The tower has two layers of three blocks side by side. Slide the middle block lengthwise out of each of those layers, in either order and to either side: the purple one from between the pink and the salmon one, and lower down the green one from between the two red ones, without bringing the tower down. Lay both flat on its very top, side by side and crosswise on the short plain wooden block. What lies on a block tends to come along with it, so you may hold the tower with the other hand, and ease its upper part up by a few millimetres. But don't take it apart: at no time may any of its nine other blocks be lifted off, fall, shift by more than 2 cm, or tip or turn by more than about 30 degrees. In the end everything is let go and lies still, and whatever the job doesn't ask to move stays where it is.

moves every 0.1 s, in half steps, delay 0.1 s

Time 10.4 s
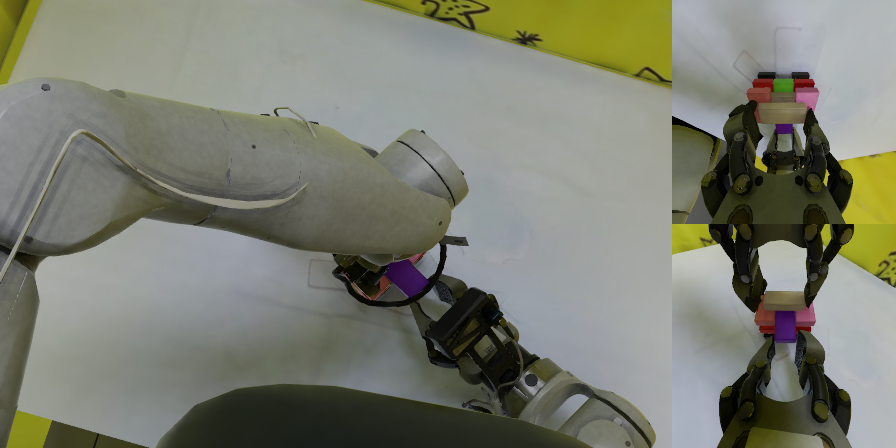C579 R523740278434534567571499570028e576694161 L514738289500600500573500569060e453622280

R528500471
R521500477 L502498500
R513488485 L502504500
R508478490 L500508500
R500468490 L500508498500500500517
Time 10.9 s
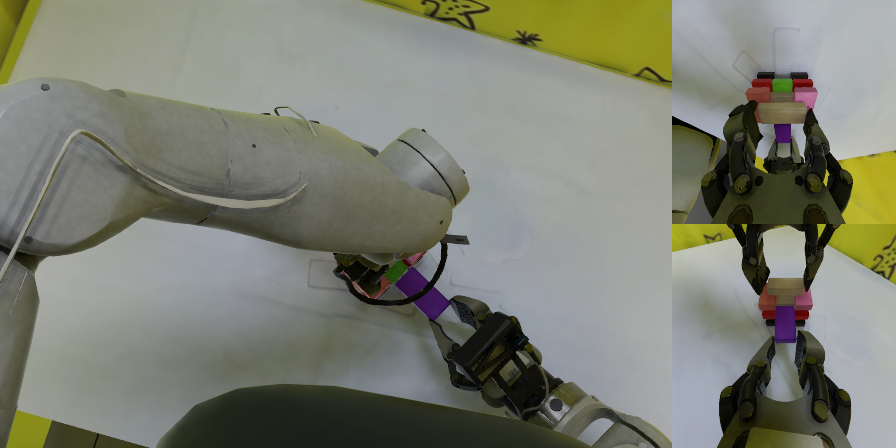C579 R528739273434534567571499570028e580690156 L514738289500600500572500569060e453622280

R493464487 L499506496500500500517
R487468489 L498498498500500500513
R486476493 L496494501
R491488496 L490488510498500498500e481498504
R496492499 L489484513e475496506
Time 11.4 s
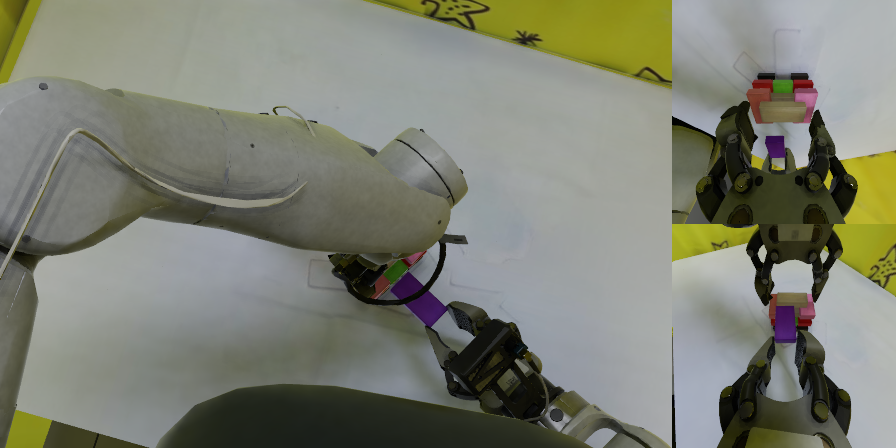C579 R526732270434534567571499570028e580688153 L513737289500600500573500569076e453622280

L490486510497500497500
R498496502 L493490506497500497500
L494492508497500497500
R498496502 L494492508
R498496502 L494492508498500498500
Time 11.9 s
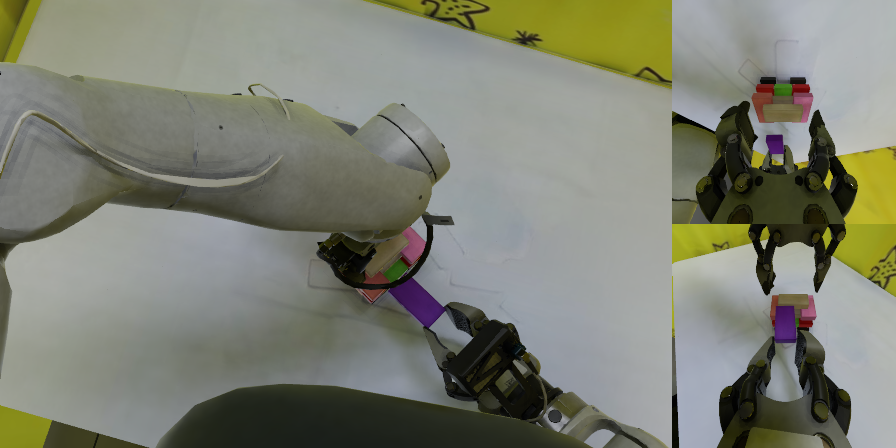C579 R526732270434534567571499570028e580688152 L511735292502600498572500569076e448621281

R498496502 L495490505
L497492505498500498500
L498496502
Le506490499
Le508490498
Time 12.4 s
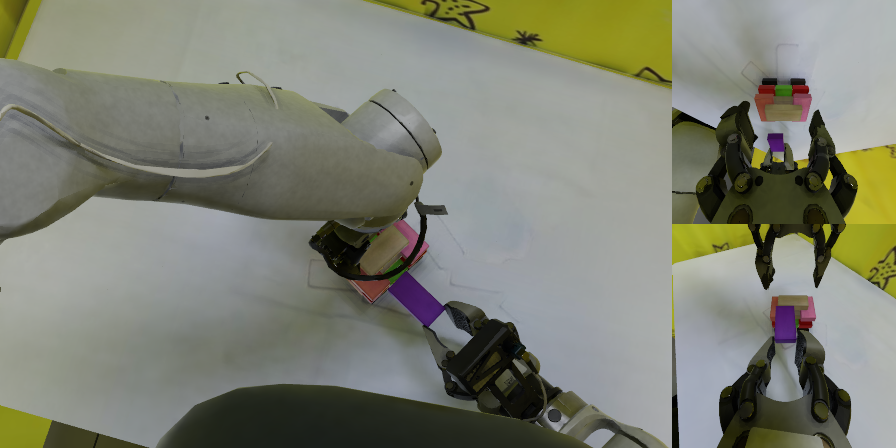C579 R525731270434534567571499570028e580688152 L510733293503600496573501569076e446620282

hold
hold
hold
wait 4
R488502509502504500490 L477500516491500490488
R473504518504508501490 L454498533481500482488
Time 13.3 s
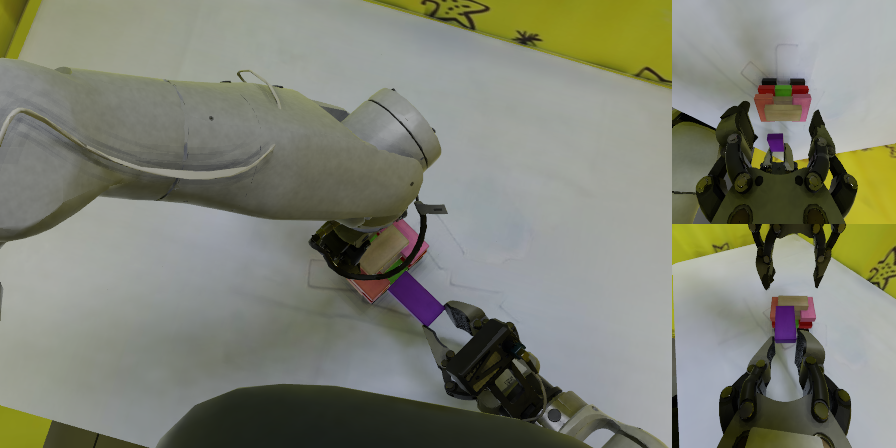C579 R525731271435534568572499570028e579689153 L510733293505600495573500568074e446619281

R474504514503506503490 L452500533485496487492
R471506525 L457520520484496485500
R463508543 L454538504477500479500e451536501
R473502533 L458532505483498488500e473520500
R479502525 L474536494485498487500
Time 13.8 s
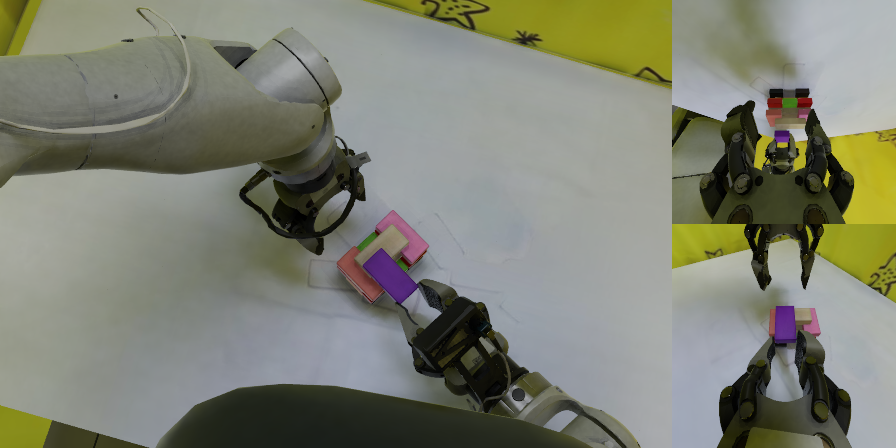C579 R518732277437532570574499567028e573693157 L499736299521595479573500569065e432625282

R481510523 L492542483481500482500
R480506521 L484544483483498488500
R489504513 L493534485485498489500
R494506508 L499528486488500491500e514522499
R497508505 L499528486490500492500e518516500
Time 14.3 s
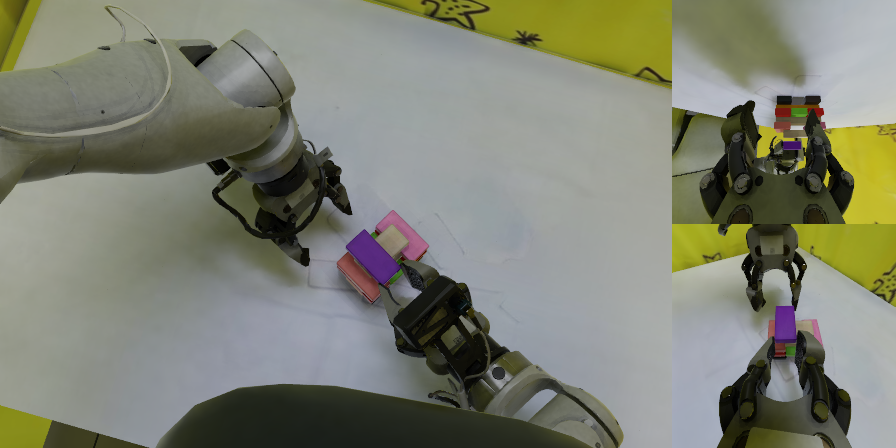C579 R514733282436532570574499567028e570696161 L497744295533588466572500569065e430633282

R497506503 L499522486492500494500
R498504502 L495518489495500495500
R498506502 L500514490495500497500
R500506500 L499510494
R500506500 L503508493493500495500
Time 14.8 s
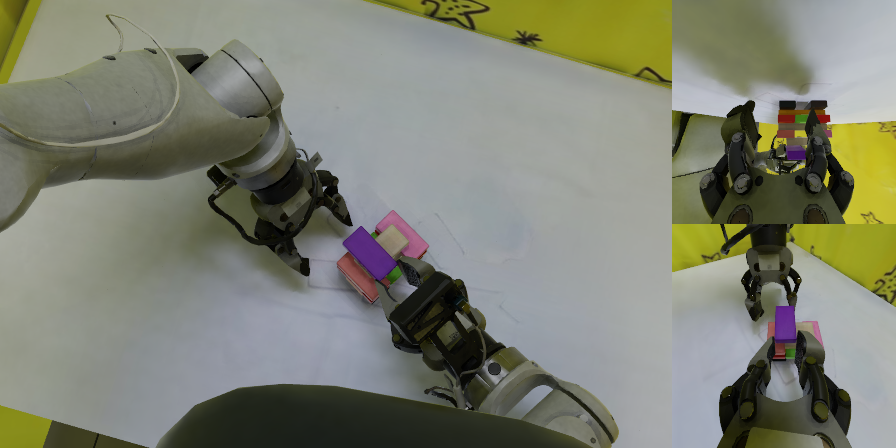C579 R513733283437532570574499567028e570696162 L498748293538584461572500569065e432637282

R500504500 L504508491490500492500
R500506500 L504510489490500492500e518518498
R500506500 L502508491492500494500e518510498
R502504500 L499506496
L498504498
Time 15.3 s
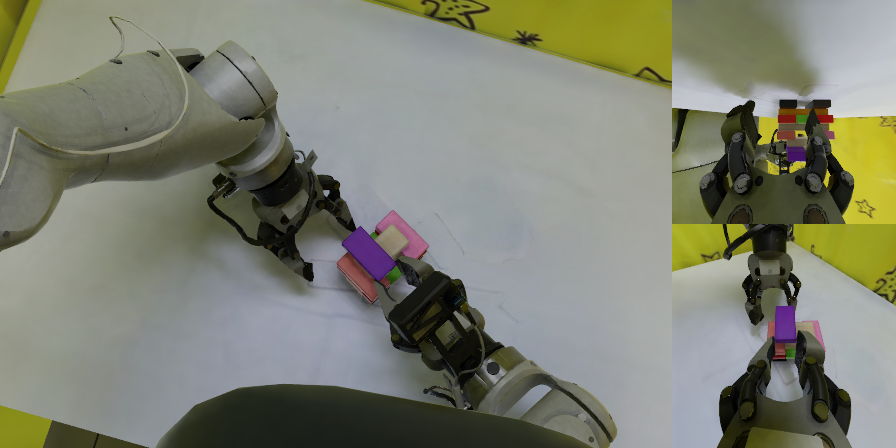C579 R513734283437532570574499567028e570696163 L499749291543579456572500569065e435639281

L500502498
hold
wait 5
R500502498500498500514
R500502498500498500514
R500500500500500498511
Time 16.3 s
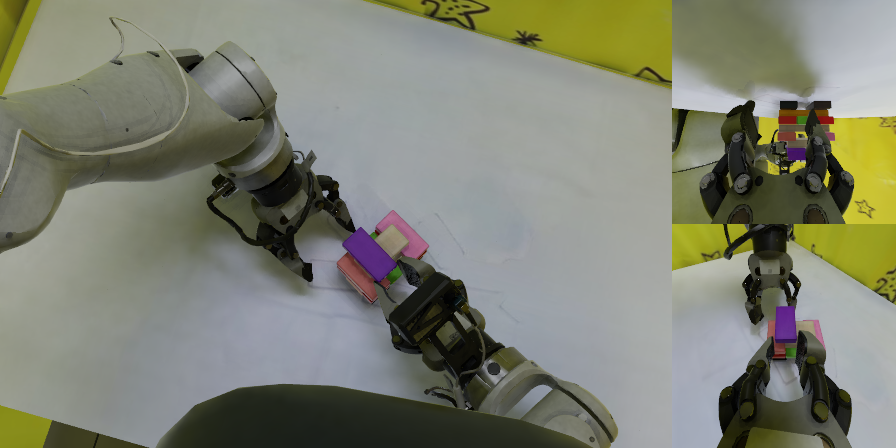C579 R513734283436532570574499568030e570696163 L499749291543579455572500569065e435640281

hold
R498496500
hold
hold
R508498490
R518498480
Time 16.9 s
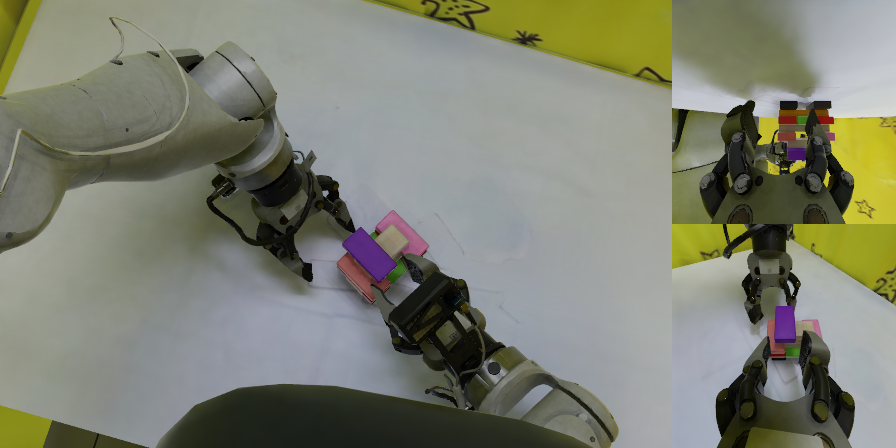C579 R513734283437533570574498568041e570696162 L499749291543579455572500569065e435640281

R535506482500500500523
R544512488500500500523
R547528510498500498515
R541540526493498497500
R531534538
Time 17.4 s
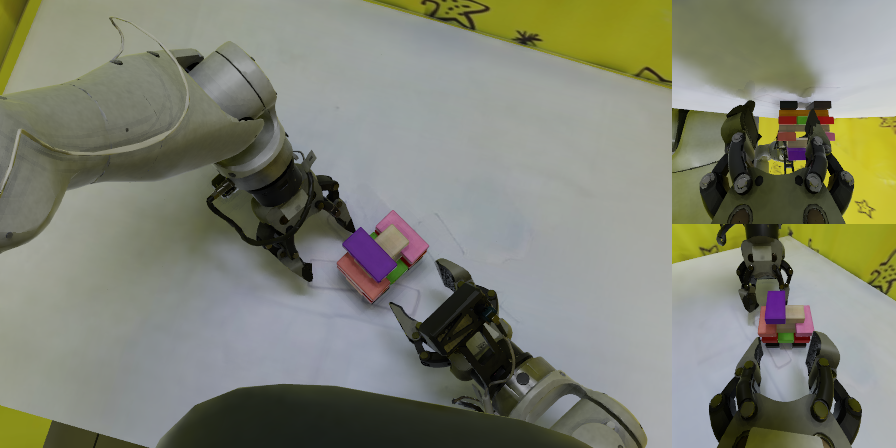C579 R521737281436533569573499568064e574695161 L499749291543579455572500569065e435640281

R522526542 Le513492501
R504516536 L506500492e515492501
R490510529 L512500489
R484504520 L514498489
R485504516 L514498491
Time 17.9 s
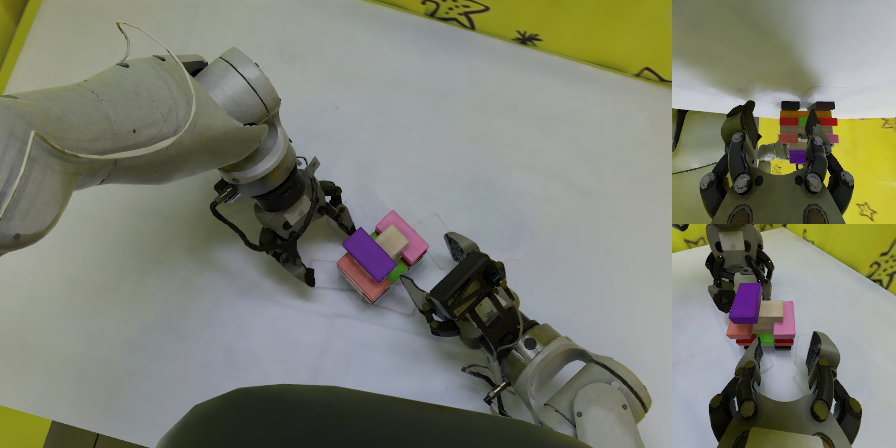C579 R523742289436534569573499568064e574697170 L500750289542579455572501569065e437639281

R491502512 L511498495
R494502510 L509498494
R499502506 L511498493
L514496491
L516496490
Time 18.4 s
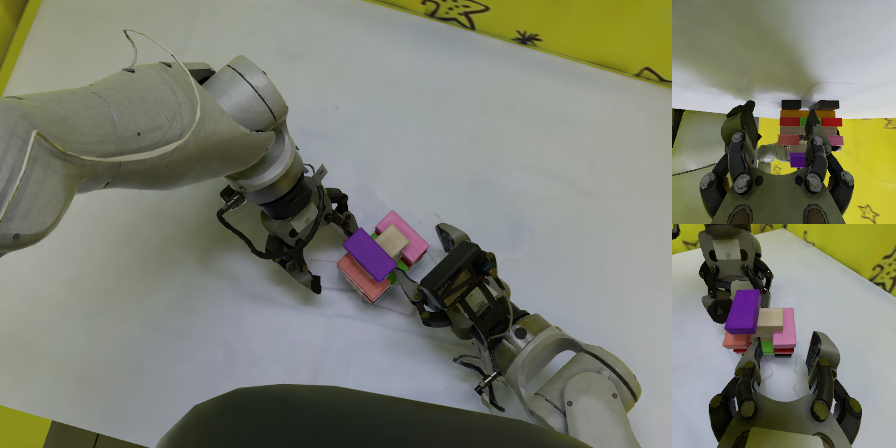C579 R521742291436534569573499568064e572698172 L501750288542579455572501569065e437639281

L516496488
L511496493
L509496496
R518498480 L489494517507500505500
R536494459 L471490535512500509500
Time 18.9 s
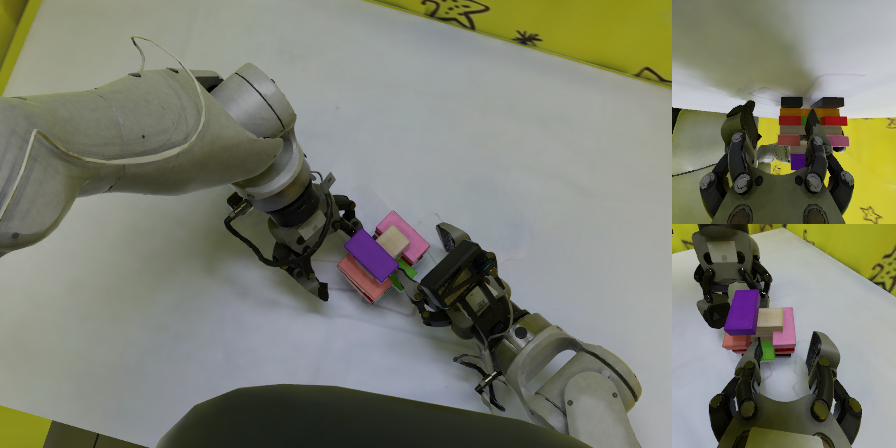C579 R522742291436534569573499568064e573698171 L503750286542579456572501569065e438637281

R525502449500500500488 L477478552520500518526
R501510451500500500488 L490468554526500525526
R482522459500500500486 L520466541528500524540
R474528469500500500493 L535476527528500524533
R478524483 L545484500526502525522
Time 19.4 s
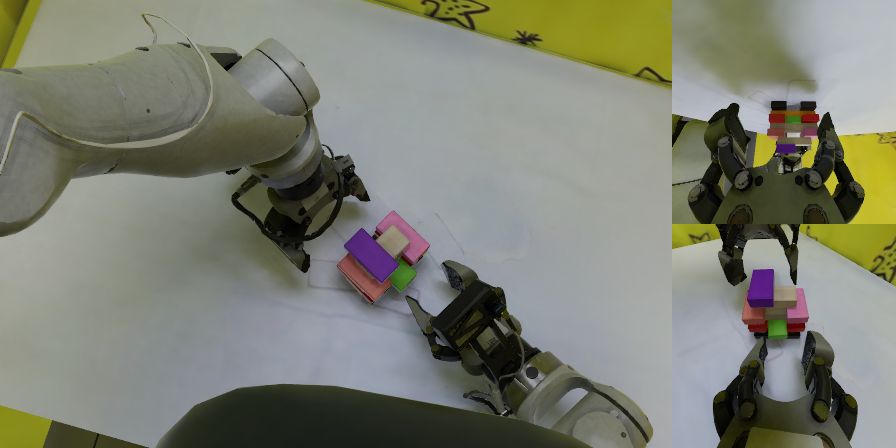C579 R524744281436534569573498568049e575695164 L501745297525593474572500570106e440627282

R482516494 L547488483526502525507
R492506500 L531492483515502513500
R496500501 L524496480510502510500
R498498502 L517502484513498513500
R497500503 L525500474513502511500
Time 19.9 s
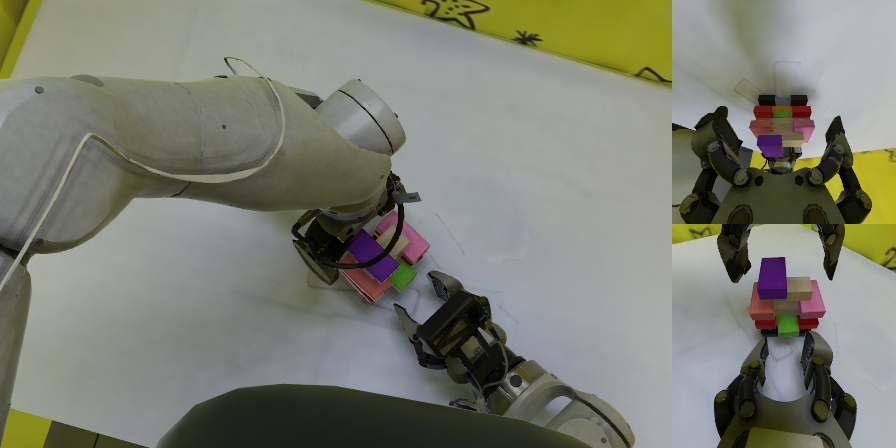C579 R521747280436534569573499568047e574695163 L508744296510599490572500569120e451622281

L518500481510502508500
L510498490507500505500
L508500490
L508500490503498503500
L510500490
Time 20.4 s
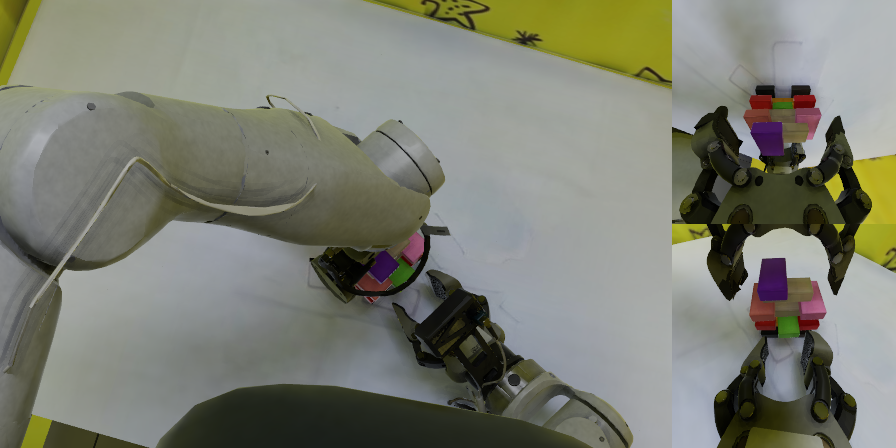C579 R520747280436534569573499568047e573696163 L512744291503600497573500568120e458621279

L510500491503500503500
L509500494505500503500
L508500492e500510500
L503500495e493510504
L499502496
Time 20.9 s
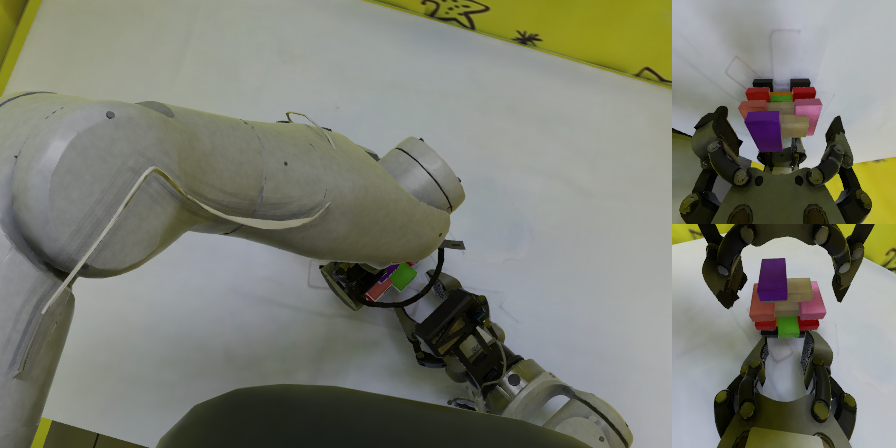C579 R520747280436534569573499568047e573696164 L514744289500600500573499568120e460622278

hold
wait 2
R498500509500492500500 L498504498500496502500
R496500517500484500500 L498508500500492502500
R500498518500490500500 L500506500
R502498510 L500504502
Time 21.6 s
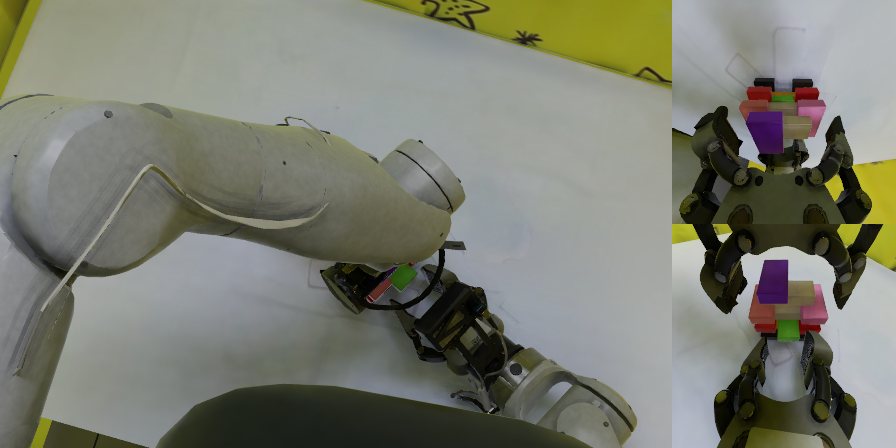C579 R520747282432534565569499572047e574696167 L514745289500600500571500570120e460623278

R498500500500498500473 L500502502500500500460e491510504
R498500498500498500473 L500502500500500500460e489510505
R500500498500500500483 L500500500500498498472
R500500498500500500492 L500500500500498500492
R500500498500500500492 L500500500500500500493
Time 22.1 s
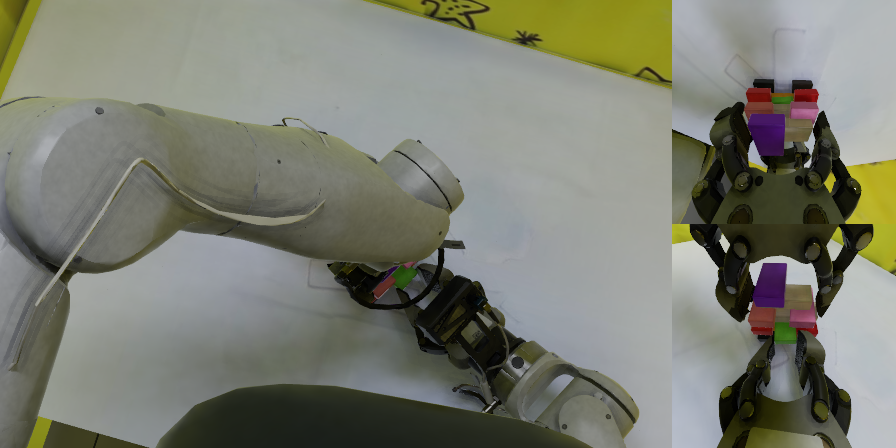C579 R519747283432534565568499573029e575697168 L514745289500600500571500571088e459624279

R500500498500500500492 L500500500500500500493
L500500500500500500493
L500496500
L500492500
R505498497 L500494500
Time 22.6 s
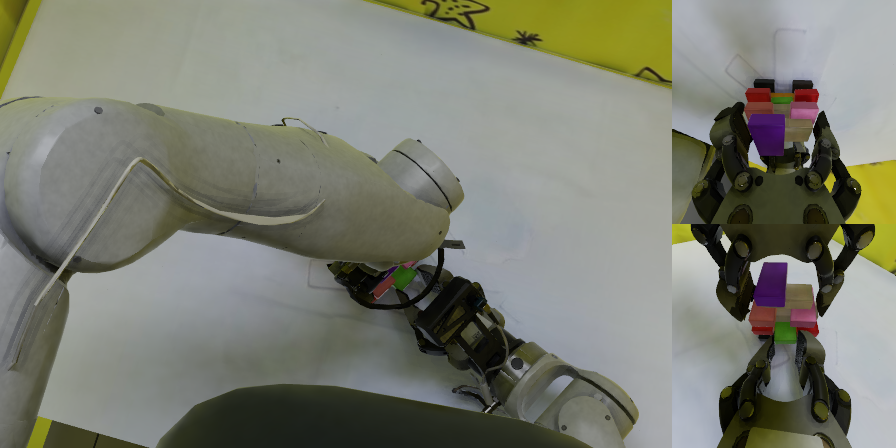C579 R519747282432534565568499573029e575696168 L514745289500600500571500571088e458624279

R509498494 L500496502
R517498486
R524498478
R531500472 L501498504e489508505
R532500470 L502498502500502500490e489510505
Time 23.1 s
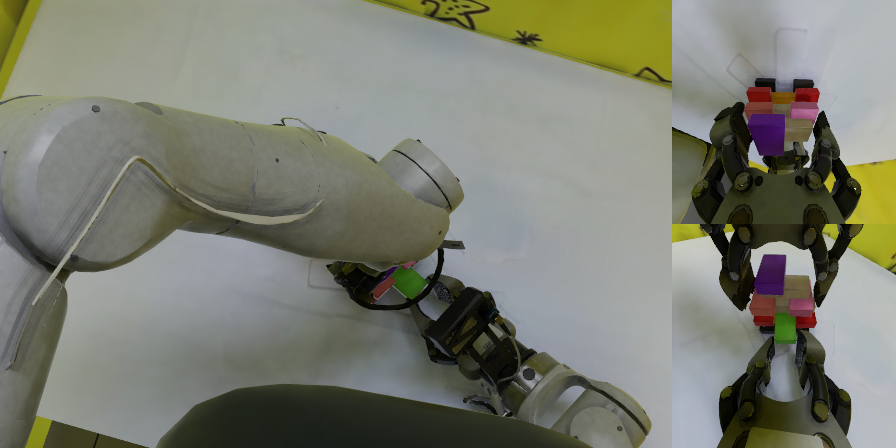C579 R523747279432534565568499573029e577695165 L514744289500600500571500571088e458624279

R530500471 L502502498500504500490
R529498473
R521488483 L500504500
R512478491 L500508500
R510456500 L500506500500502500534
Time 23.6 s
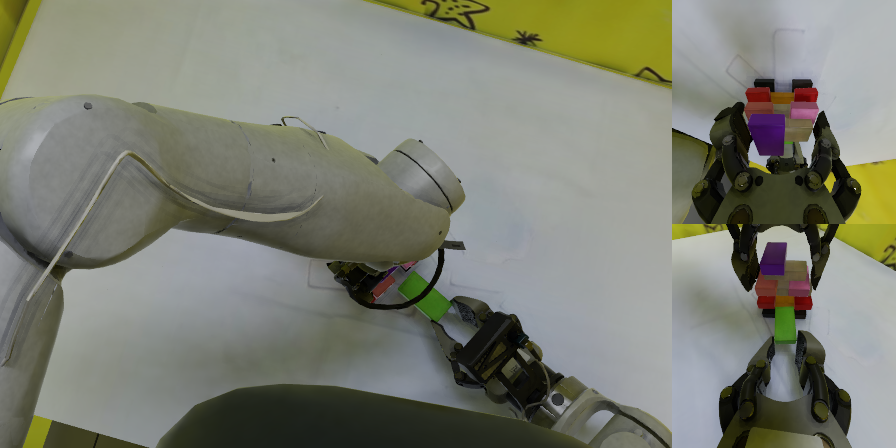C579 R529745273432534565569499573029e582691160 L514744289500600500572500570088e457625279

R512442506e524484490 L500504500500502500534
R513442513e527486500 L498498502500502500525
R514454515 L497494503500502500506
R510468516 L483472516
R503476514 L474454529
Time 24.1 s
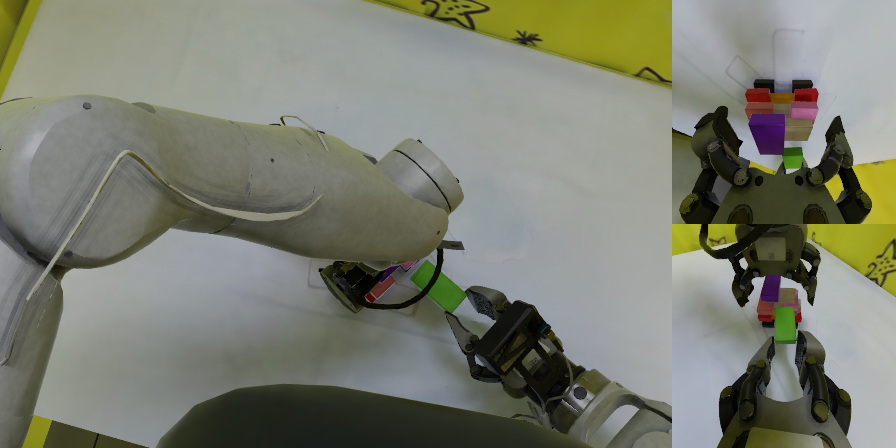C579 R532735275432534565569499573029e586689159 L514745289500600500572500569120e457625279

R500486508 L480462529
R501490506 L483472524e471486507
R501494504 L480476521e471488507
R501494504e513494505 L480476527
R498496502e513494505 L484480520
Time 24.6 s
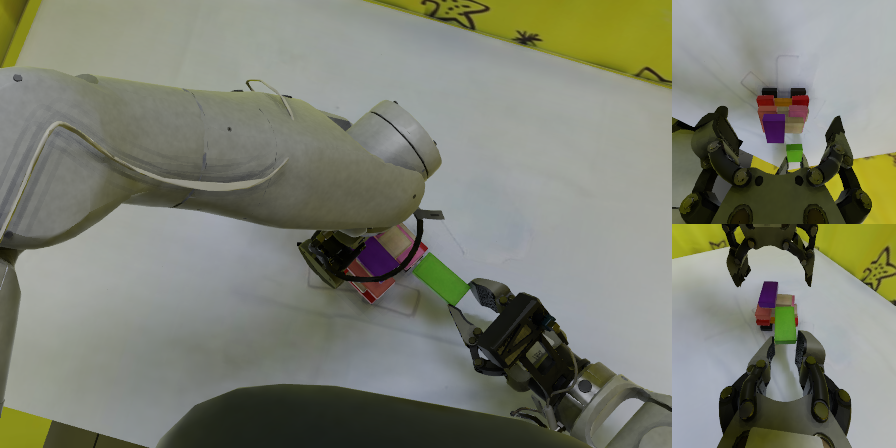C579 R532732276432534565569499573029e586689160 L508736295500600500572500569120e450619281

R498496500 L485484516
R498496502 L487486513
R498496502 L489488513
R500496502 L492490510
L492492510
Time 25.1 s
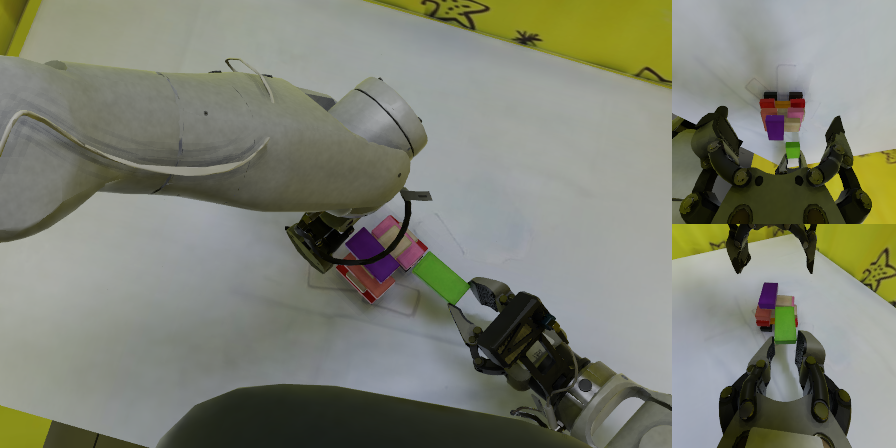C579 R532732276432534565568499573029e588688160 L505733298500600500572500569120e447617281

L490492510
L490492510e502484498
L493494506e505486497
L497498505
hold
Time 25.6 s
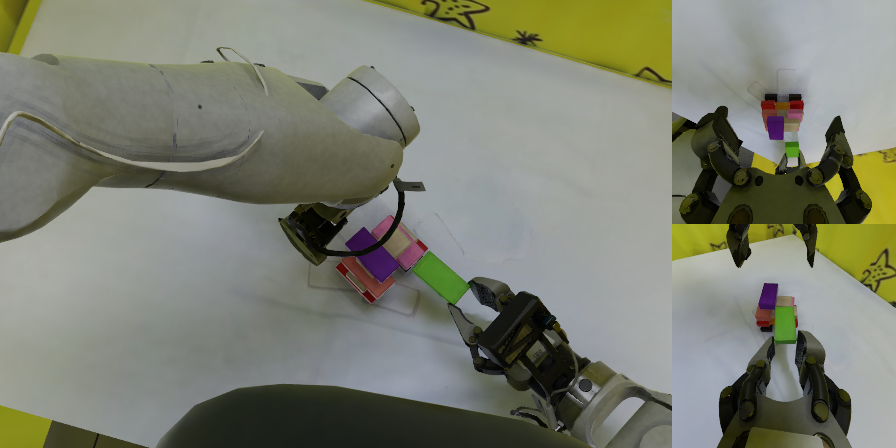C579 R532731276432534565568499573029e588688160 L504731300500600500572500569120e447614281

hold
hold
hold
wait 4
R485502507500510498490
R471502515500522498490
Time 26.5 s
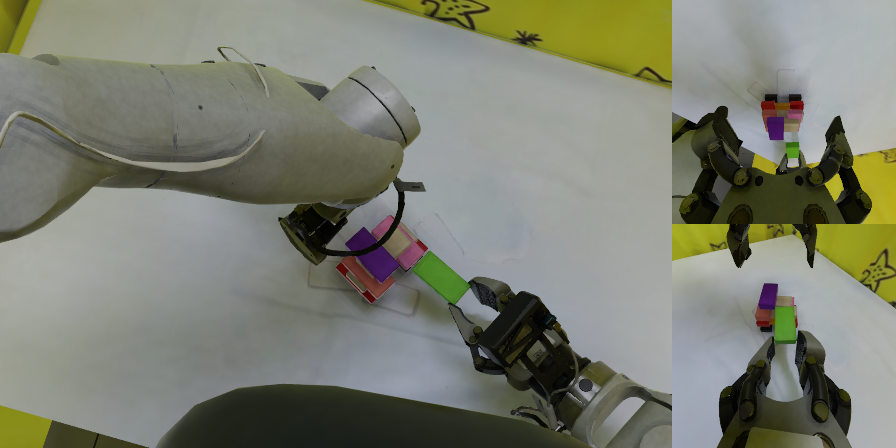C579 R533732277433534566570498572029e587688160 L504731300500600500573500569120e447614281

R455502517500514502490
R459504520
R473504525
R483502516
R484504512
